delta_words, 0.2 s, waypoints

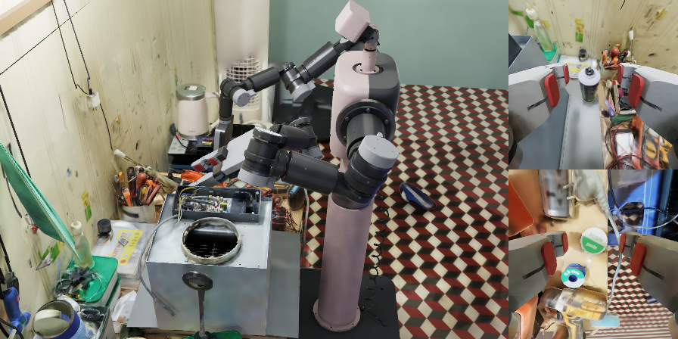R -140 1310 1871, -10 99 3, 23 -1 97, 106. L -198 1026 1444, -79 59 17, 15 -9 98, 103. Camera 1344, 0 56 83, 100 0 0

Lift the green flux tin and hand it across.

R right 5 down 18 near 1 tipaway 0 open 1 L tipaway 0 open 3
